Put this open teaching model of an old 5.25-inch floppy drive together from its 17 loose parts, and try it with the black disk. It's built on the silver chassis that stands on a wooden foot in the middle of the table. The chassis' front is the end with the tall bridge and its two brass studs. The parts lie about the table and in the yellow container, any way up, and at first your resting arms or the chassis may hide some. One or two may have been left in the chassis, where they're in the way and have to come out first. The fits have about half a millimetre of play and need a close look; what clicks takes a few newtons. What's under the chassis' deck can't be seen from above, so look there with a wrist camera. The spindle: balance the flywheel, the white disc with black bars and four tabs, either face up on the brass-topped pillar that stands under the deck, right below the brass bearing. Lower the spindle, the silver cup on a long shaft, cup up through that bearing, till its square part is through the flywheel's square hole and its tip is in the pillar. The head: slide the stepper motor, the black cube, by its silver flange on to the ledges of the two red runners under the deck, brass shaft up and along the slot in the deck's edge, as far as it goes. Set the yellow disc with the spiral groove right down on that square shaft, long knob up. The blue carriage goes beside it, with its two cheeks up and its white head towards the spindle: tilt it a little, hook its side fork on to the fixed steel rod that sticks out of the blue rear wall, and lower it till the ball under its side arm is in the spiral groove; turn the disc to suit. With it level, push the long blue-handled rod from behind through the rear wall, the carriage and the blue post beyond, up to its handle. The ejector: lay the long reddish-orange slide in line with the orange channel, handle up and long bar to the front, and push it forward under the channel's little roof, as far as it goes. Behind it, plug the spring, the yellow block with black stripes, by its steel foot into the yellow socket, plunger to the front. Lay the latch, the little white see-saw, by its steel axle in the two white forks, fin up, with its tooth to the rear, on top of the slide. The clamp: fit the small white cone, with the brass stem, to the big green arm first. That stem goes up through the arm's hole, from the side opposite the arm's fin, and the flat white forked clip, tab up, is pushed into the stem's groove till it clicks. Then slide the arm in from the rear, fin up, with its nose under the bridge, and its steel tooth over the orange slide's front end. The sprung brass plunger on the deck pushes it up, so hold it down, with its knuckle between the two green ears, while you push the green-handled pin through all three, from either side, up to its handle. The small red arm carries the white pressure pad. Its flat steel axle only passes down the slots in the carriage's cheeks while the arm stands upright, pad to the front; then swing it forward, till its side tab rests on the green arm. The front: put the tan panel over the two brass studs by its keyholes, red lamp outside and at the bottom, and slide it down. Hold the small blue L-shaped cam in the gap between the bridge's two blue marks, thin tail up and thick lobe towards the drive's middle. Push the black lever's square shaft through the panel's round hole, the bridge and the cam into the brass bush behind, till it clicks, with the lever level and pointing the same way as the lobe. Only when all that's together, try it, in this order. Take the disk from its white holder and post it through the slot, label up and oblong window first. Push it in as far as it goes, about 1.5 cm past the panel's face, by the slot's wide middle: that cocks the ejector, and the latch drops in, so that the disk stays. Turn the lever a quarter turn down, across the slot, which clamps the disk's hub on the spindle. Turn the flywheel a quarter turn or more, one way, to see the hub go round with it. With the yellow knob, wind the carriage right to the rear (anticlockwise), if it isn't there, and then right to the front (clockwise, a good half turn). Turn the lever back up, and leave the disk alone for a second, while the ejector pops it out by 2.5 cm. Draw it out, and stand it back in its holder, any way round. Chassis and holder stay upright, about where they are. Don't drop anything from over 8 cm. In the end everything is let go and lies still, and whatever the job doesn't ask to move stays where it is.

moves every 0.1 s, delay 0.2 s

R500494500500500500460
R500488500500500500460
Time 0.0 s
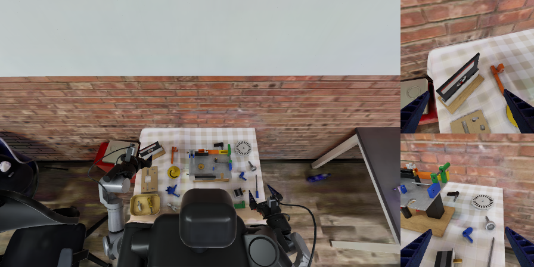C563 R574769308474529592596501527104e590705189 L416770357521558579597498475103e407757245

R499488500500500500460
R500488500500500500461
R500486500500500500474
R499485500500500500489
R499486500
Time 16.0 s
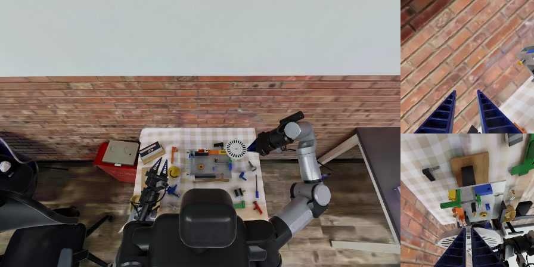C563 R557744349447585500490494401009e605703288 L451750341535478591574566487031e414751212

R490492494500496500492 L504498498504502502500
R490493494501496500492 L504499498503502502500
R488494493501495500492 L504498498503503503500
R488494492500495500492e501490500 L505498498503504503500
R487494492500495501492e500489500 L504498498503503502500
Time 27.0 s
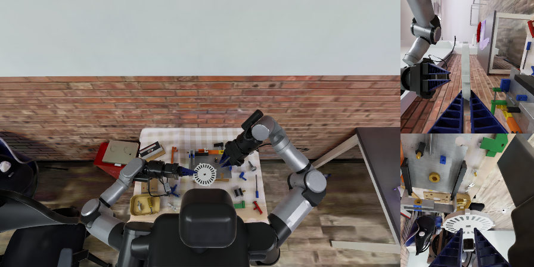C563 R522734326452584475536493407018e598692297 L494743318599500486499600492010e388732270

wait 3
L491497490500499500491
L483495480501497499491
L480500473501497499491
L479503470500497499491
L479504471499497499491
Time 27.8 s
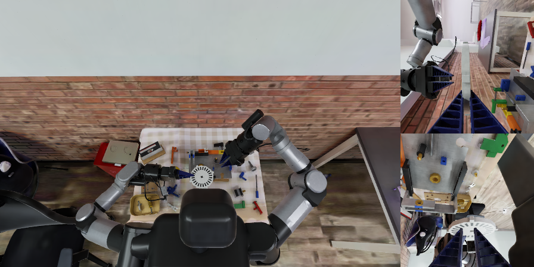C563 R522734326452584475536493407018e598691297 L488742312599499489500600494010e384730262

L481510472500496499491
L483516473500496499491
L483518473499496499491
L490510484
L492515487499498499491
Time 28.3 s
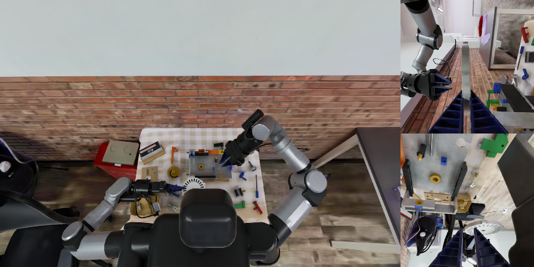C563 R522734326452584475536493407018e598691297 L479748298600498496502600496010e379727246

L490523484501497499491
L489530480500496500491
L494518488
L496521493499497500491
L496530493500496499491
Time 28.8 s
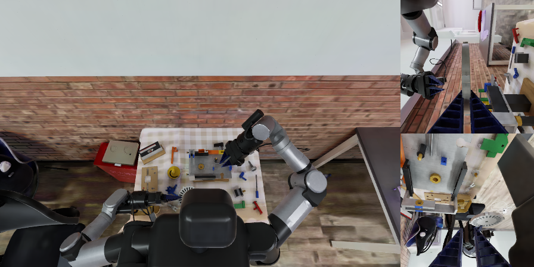C563 R522734326452584475536493407018e598691297 L474757291600497500503600497010e380728236

L496536491499496500491
L498521495
L501521502499497500491
L504529507500496500491
L505534508500496500491
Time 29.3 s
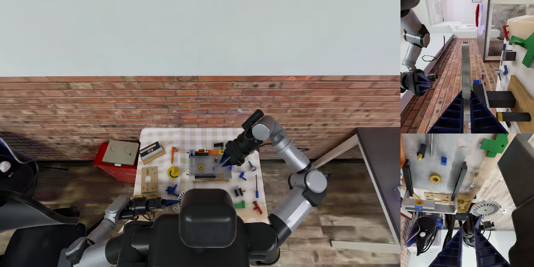C563 R522734326452584475536493407018e598691297 L473770289600497506503600499010e385735233

L507529515500496500491
L510525522500496501491
L511523525501496501491
L512518527
L514513530500498501491
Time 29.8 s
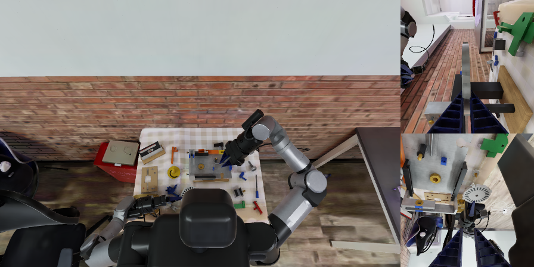C563 R522734326452584475536493407018e598691297 L477785299599498514502600500010e392745238

L514509532500497501491
L513506531500498501491
L513504531500498501491
L509501519
L507501514
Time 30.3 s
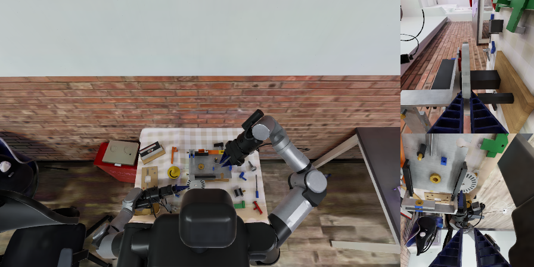C563 R522734326452584475536493407018e598691297 L483789316598500519500600500010e399751248

L507502519
L508500524
L508500523
L507500520
L506501516
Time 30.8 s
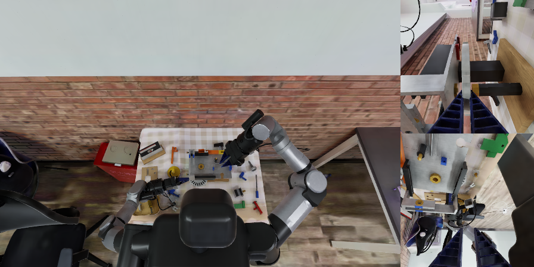C563 R522734326452584475536493407018e598691297 L486790326598500519500600500010e403753257

L505501513
L504501507
L503500505
L504501505
L504500506
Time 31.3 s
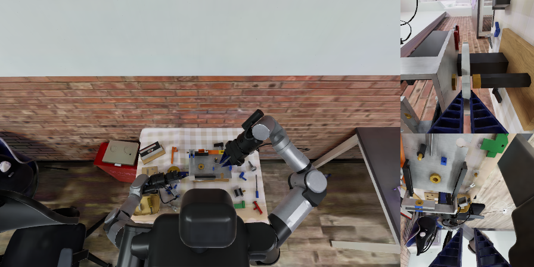C563 R522734326452584475536493407018e598691297 L488790333598500519500600500010e406753264

L503500505
L502501504
L503501504
L503500504
L503500503
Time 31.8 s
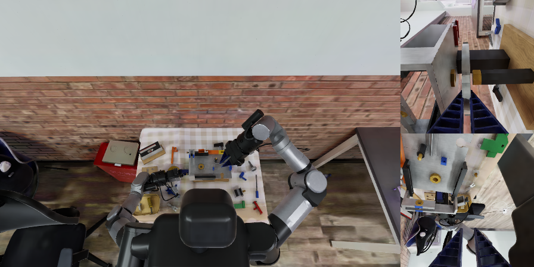C563 R522734326452584475536493407018e598691297 L489790336598500519500600500010e408753267

L502501500
L502501498
L501500498
L501500498
L501500498
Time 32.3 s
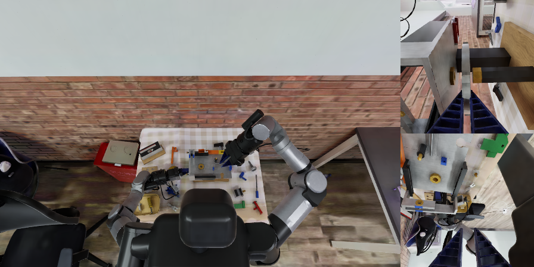C563 R522734326452584475536493407018e598691297 L490790337598500519500600500010e409753268

hold
hold
hold
L500502499
L500503499
L500503499
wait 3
L501501501
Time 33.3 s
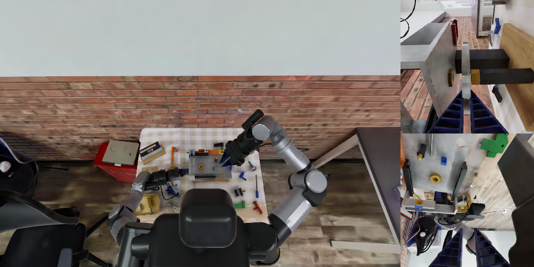C563 R522734326452584475536493407018e598691297 L489790337598500519500600500010e409754268

L501502501
hold
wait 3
L500500500501501500514
L500500500501501500508
hold
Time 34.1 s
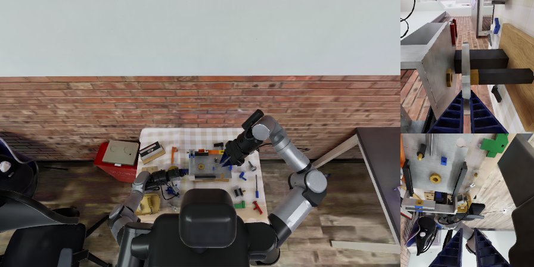C563 R522734326452584475536493407018e598691297 L490791337598500518500600501012e410754268

hold
hold
hold
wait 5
R504502500502498500540 L494500499
R507504501505497499540 L488500498
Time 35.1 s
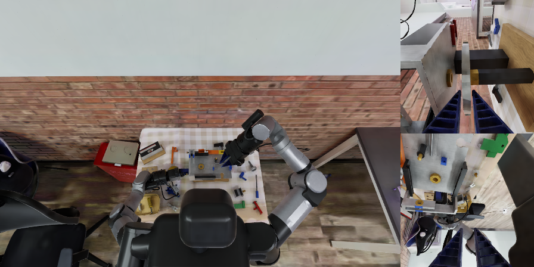C563 R522734326452584475536493407018e598691296 L490791337598500518500600501017e410754269

R509506501505497498530 L484501499
R505504500503498499511 L489501500
R506505501504498499500 L490500501499499500500
R510508502506496498500 L488499501
R512509501506495498500 L486500501498498500500
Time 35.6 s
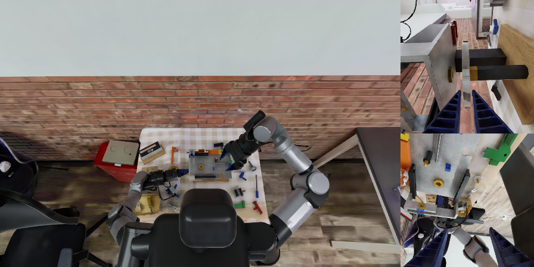C563 R526736328455587480540500408060e600690295 L485791336598500517500600501017e408753269

R511509501507496498500e507494492 L487500501
R506505501504498499500e505494494 L491500500
R506505500503497498500 L490498504497498500500
R507506501504497498500 L487497506495497500500
R508507501505497498500 L486496507496497500500
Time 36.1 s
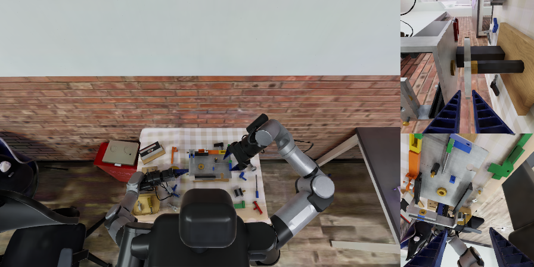C563 R531739329458590486546508412060e603689291 L480790336598500519500600497017e406752268

R508508501505496499500 L486497507496497500500
R508508501505496499500 L486497507495497500500
R508507501505497498500 L487497506496497501500
R507507500504497498500 L487496506496497501500
R506507501504497499500 L486495507495497500500
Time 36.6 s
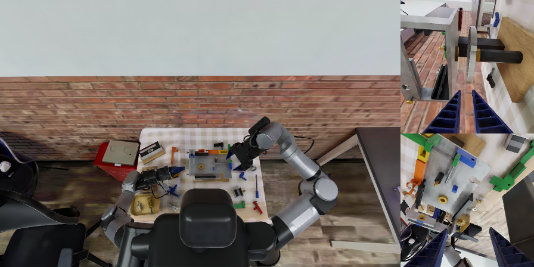C563 R535742330462592493551515416060e605689289 L474789340597502524500599490017e403750267

R506507501504498499500 L486496507496497500500
R507507500505498499500 L486497507496497500500
R507507500505497499500 L486496507495497500500
R507508500504497498500 L486496507495496500500
R506507501504497498500 L487496506496497500500
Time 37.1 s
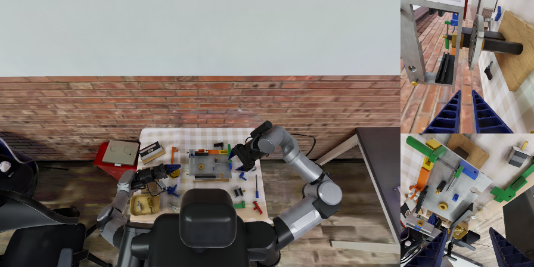C563 R539746331463593499556521420060e608688285 L467787343596504528501598481017e399747266

R506507501504497499500 L487497506496497500500e491492501
R506507500504497499500 L486496507496497500500
R507508500504497498500 L487497506496498501500
R506508501504497498500 L487495507495497500500
R506508500504497499500 L487495507495497500500
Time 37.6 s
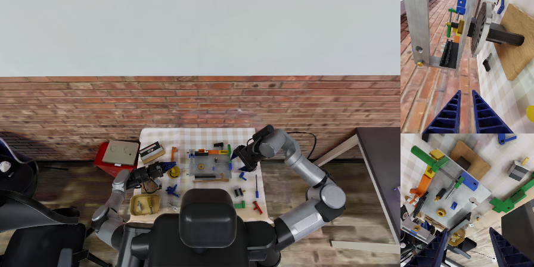C563 R543749333466594505560526425060e610688282 L461785346594507533502596473017e395744266

R506508500504497499500 L487496506496497500500
R506507500504498499500 L487496506496497500500
R506507500504497499500 L487496507496497500500
R507508500504497498500 L486496507496497501500
R506509500504497498500 L486496507495497501500
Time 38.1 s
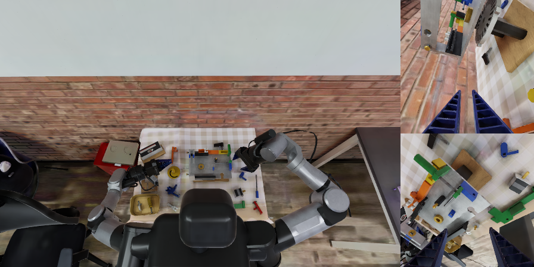C563 R546753334467594511565531430060e612687278 L455783349593509536504594466017e392741266

R506509500504497499500 L487495507495497500500
R506509500504497499500 L487495507496497500500
R506509500504497498500 L487495508496497500500
R505509499504497498500 L487495508496498500500
R506509499503497499500 L487496507496498500500
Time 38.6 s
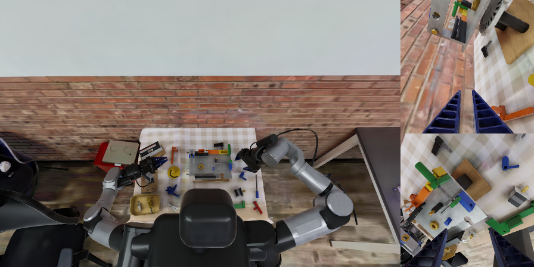C563 R549756335469593518569535437060e614687275 L448781352591513540506590458017e389737266

R506509499503497499500 L486496507496497500500
R507509500504498499500 L486496507496497500500
R506510499504497498500 L486496507495497501500
R506510499504497498500 L486496507495497501500
R505509499504497499500 L487495507496497500500
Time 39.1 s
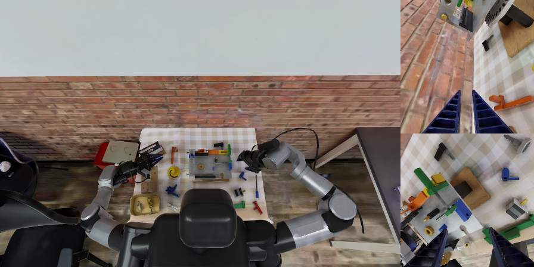C563 R553760336470592524573538443060e615686271 L442780355589516543508587451017e387734267

R506509499503498499500 L488496507496497500500
R506511499504497498500 L492498504
R507512499505496498500 L497499502
R508513498505496498500
R509513499506496498500
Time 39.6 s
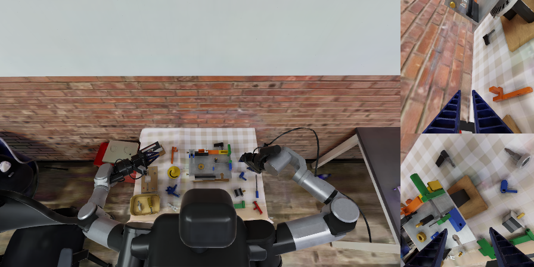C563 R556765338471590531577542451060e616685268 L438778357588518545510584447017e386732267

R508513499505496499500
R507514499505497498500
R507514499505497498500
R506513497505496499500
R508513499505496498500
